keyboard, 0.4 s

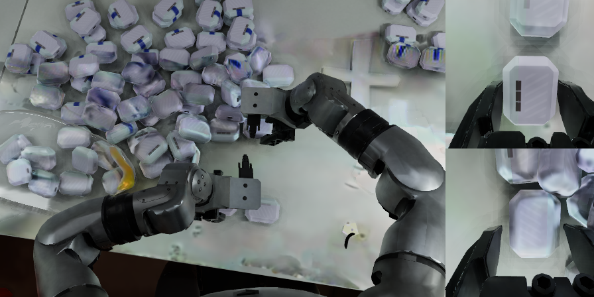R 75 712 255, -40 92 3, 8 0 100, 54. L -1 715 114, 32 95 -3, -10 0 -100, 43. Camera 732, 0 96 29, 100 0 0

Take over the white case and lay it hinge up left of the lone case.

R> x1 L> x43
